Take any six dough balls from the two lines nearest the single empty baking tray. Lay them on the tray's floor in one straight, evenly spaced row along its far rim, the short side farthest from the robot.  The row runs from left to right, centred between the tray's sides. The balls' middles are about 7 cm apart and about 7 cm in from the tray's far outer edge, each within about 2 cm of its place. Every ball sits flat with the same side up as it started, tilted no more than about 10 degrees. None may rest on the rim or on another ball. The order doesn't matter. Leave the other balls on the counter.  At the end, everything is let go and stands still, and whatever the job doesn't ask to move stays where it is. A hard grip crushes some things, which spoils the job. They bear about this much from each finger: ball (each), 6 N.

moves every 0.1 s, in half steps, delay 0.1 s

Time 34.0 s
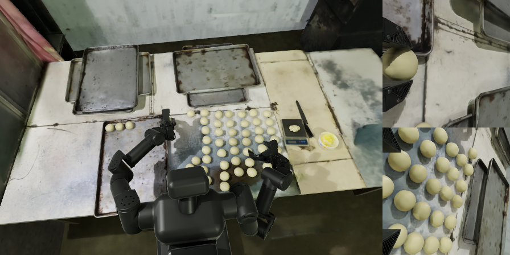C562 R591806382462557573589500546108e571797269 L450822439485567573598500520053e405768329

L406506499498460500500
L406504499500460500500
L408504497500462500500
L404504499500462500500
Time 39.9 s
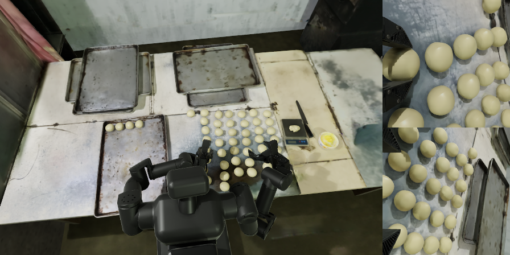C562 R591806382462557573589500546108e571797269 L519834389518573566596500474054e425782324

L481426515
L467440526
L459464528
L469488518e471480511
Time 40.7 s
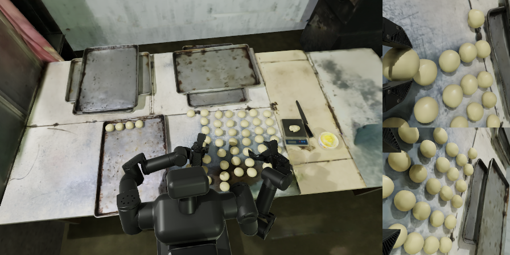C562 R591806382462557573589500546108e571797269 L511823393518572567596500474053e418776328

hold
L475498513500494500500
L449498525500490500500
L410498548502478500500
L389498559502470500500
L379500562500462500500
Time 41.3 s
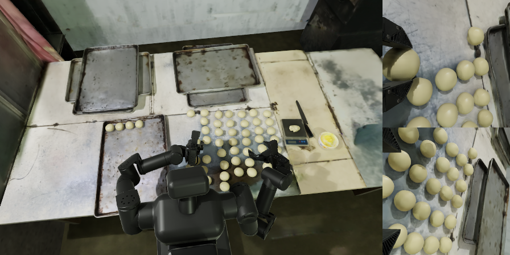C562 R591806382462557573589500546108e571797269 L499823399511572569599500484053e413775327

L381502560498460500500
L387502556500460500500
L391502555500458500500
L395502551500458500500
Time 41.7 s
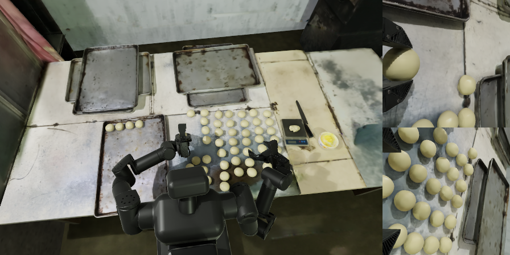C562 R591806382462557573589500546108e571797269 L479822410495572569600500507053e408775325

L395502551500458500500
L395502551500458500500
L395502551500458500500
L395500555500460500500
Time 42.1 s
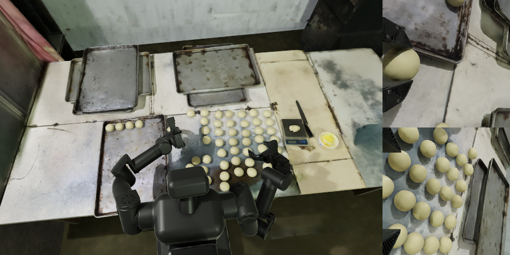C562 R591806382462557573589500546108e571797269 L455823421472572564592500539053e408774325

L391498557500460500500e509478524
L381498560500460500500
L375498564500460500500
L383516560500468500500
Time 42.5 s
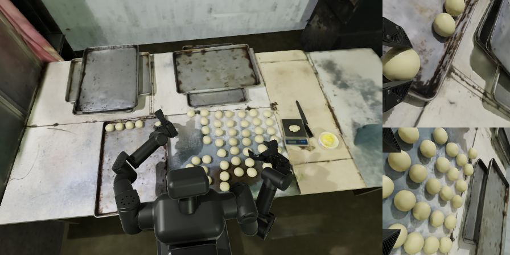C562 R591806382462557573589500546108e571797269 L433823432456572554578500563053e410770329

L393530555500476500500
L430544531500488502500
L463548514
L492542504
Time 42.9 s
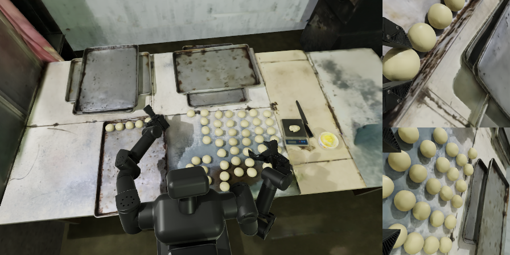C562 R591806382462557573589500546108e571797269 L416828441449572548568500573053e414767333

L496536498
L498518498500498500512
L498510496498498500512
L500504498498500500510
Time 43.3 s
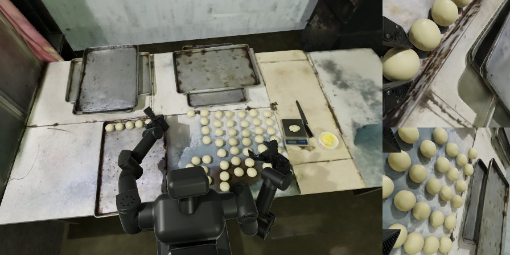C562 R591806382462557573589500546108e571797269 L415835442449572548568500573055e417768334

hold
hold
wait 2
L500484500
L500466500
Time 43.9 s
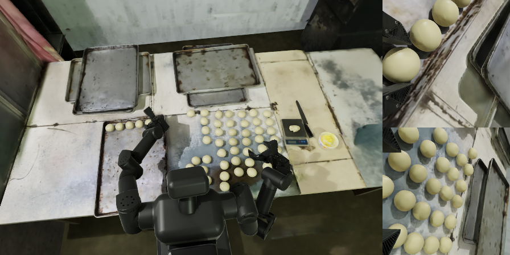C562 R591806382462557573589500546108e571797269 L415835441449572547568501573065e417768334

L520444495502504500500
L541436488502508500500
L585452474500522498505
L612470461500532498505
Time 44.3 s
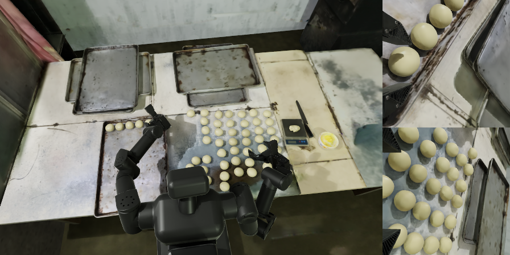C562 R591806382462557573589500546108e571797269 L421825439451572549571501570065e413767333

L618490456498540498500
L612502457498542498500
L600504461498540500500
L598506461498540500500
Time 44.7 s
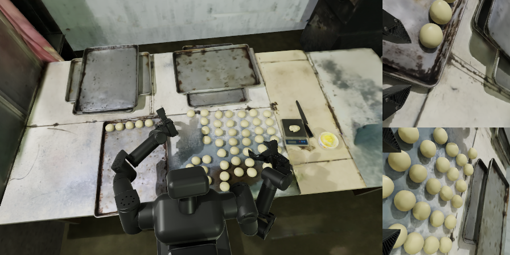C562 R591806382462557573589500546108e571797269 L444822432467573560587500549069e409769330

L594504463498542500500e484492499
L588504464498542500500e486488501
L584500468498540502500
L586500468498540500500
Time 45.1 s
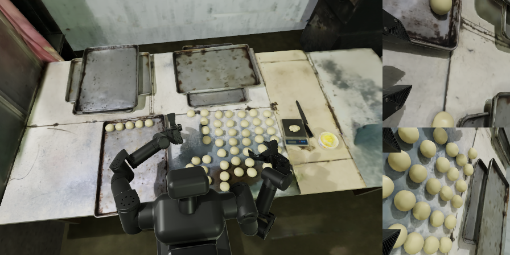C562 R591806382462557573589500546108e571797269 L461823425483574565597500525069e407769329

L588500466498540500500
L588498466498540500500
L594498467498540500500
L596498465498542500500
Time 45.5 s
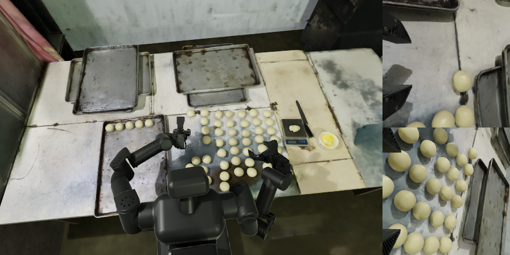C562 R591806382462557573589500546108e571797269 L480823418504575565600500493069e408767331

L602498463500542502500
L602498463500540502500
L612500457498538502500
L610500459500536502500
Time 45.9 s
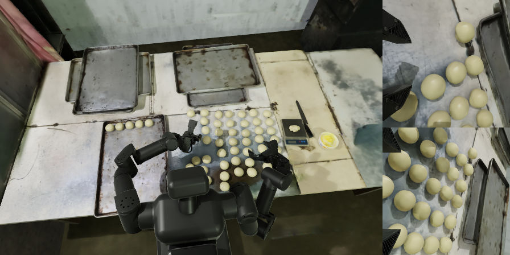C562 R591806382462557573589500546108e571797269 L499823411521576561595499468069e412764334

L592500466500526500500
L565502475500516502500
L531502489500506502500
L510500496
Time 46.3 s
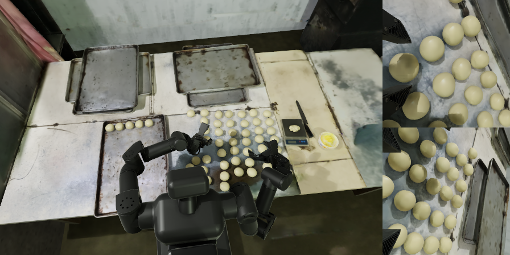C562 R591806382462557573589500546108e571797269 L517823404532577556587500451069e421763338

L496502502
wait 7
L507522510
L513546521
L513556515
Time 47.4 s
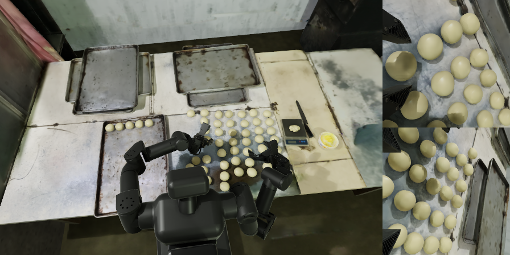C562 R591806382462557573589500546108e571797269 L519825406532576556587500450069e424763338

L510556504
L506542500
L504532496
L502516498500502500483
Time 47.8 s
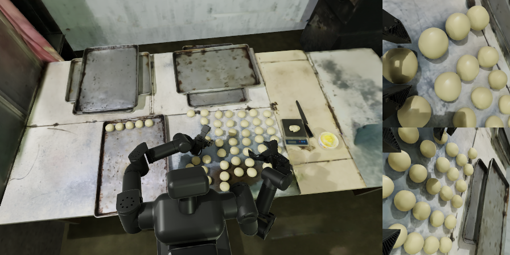C562 R591806382462557573589500546108e571797269 L520834408532577556587500450069e427765337

L504508496500502500483
L502502498500500500487
L502502498500500500495
L502486498
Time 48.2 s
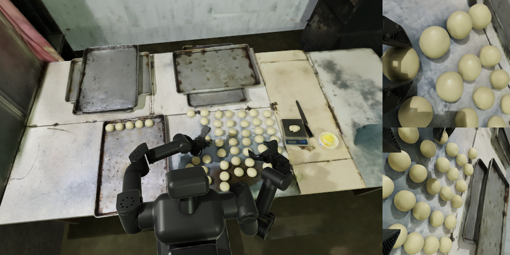C562 R591806382462557573589500546108e571797269 L521835408532577556587501450056e427765337

L502472498
L494444504
L481424513
L467438520
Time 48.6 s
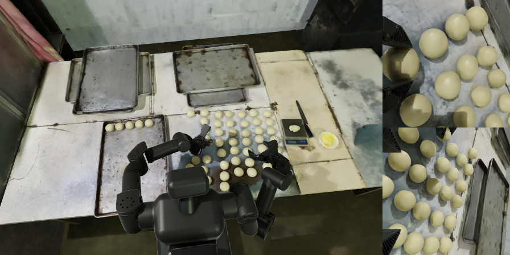C562 R591806382462557573589500546108e571797269 L519830407531577555586501450055e426764338

L459462524
L473486513e476480505
L492490506e490486505
L504494498
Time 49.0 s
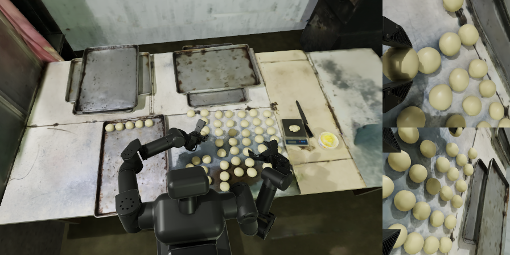C562 R591806382462557573589500546108e571797269 L513823411531577556587501450055e420759339

L502498500
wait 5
L477498511500502500500
L453498520500504500500
L412500540500508500500
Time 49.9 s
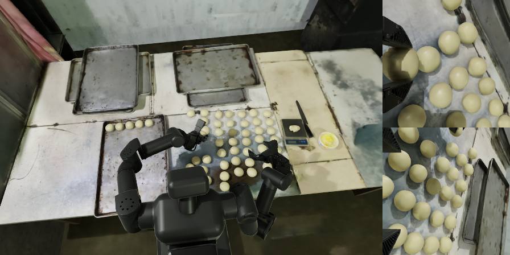C562 R591806382462557573589500546108e571797269 L511823411533577555586500449055e418758339

L394500547500514500500
L371498556502514502500
L369498556502516502500
L367500557500518504500
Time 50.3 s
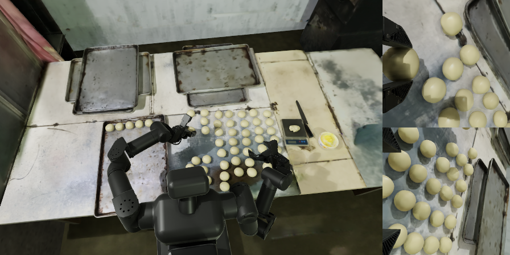C562 R591806382462557573589500546108e571797269 L491823420540576551579499439055e405751337

L365500557500520504500
L367500557502518502500
L365502557502518502500
L367506555500516502500
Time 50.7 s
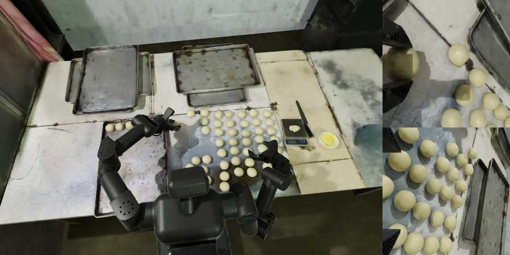C562 R591806382462557573589500546108e571797269 L466823430548576544568499427055e397745335

L365506559500514502500
L379524552500508502500
L398542545502504502500
L439556523
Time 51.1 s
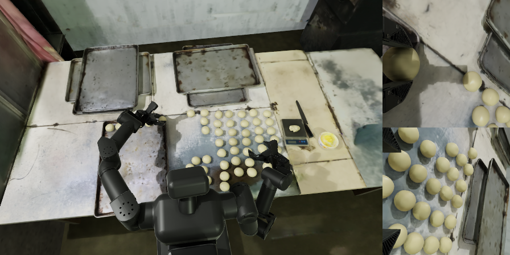C562 R591806382462557573589500546108e571797269 L444823440552576539561500421055e398743336

L468562508
L492546500
L498534498
L496518498498500502512
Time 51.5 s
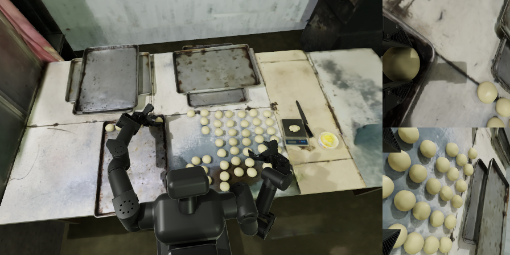C562 R591806382462557573589500546108e571797269 L437833443552576539560500420055e408750339

L500510498498500502512
L500504500500500500510
L500504500
L500504498
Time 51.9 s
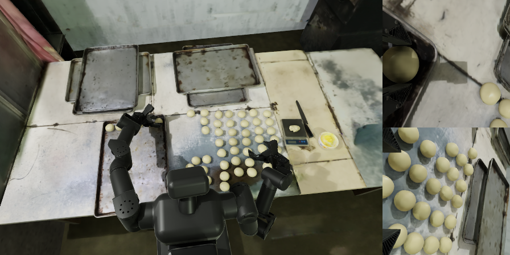C562 R591806382462557573589500546108e571797269 L436835444551576539560500420066e410752340

L502506498
L500504498
hold
hold
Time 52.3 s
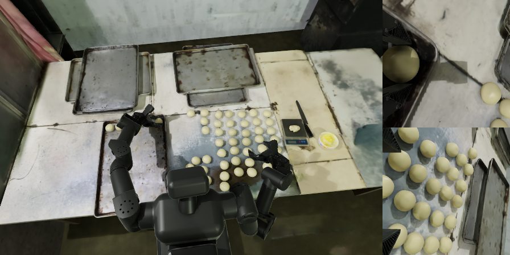C562 R591806382462557573589500546108e571797269 L436835443551576539560500420066e410752340

hold
hold
L498482500
L498464500
L488432491502496500500
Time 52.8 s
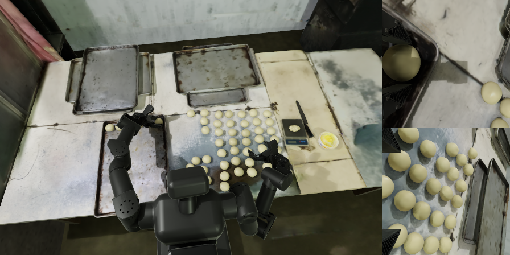C562 R591806382462557573589500546108e571797269 L436834443551577539561500420066e407750338

L479416477502490498500
L452422450504478496540
L439438429506468494540
L434462417504462494533
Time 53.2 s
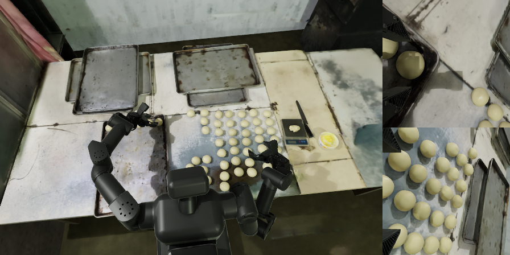C562 R591806382462557573589500546108e571797269 L430822439547576545568501427074e390742331

L442472423504462494515
L448480425504464494500
L442484427506462496500
L440486425506462496500
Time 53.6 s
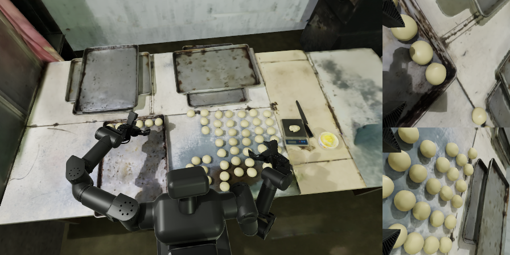C562 R591806382462557573589500546108e571797269 L414815422532572561588501453108e370739308

L442486423506462496500
L434484421506462496500
L432484415506462496500
L440488427504472498500
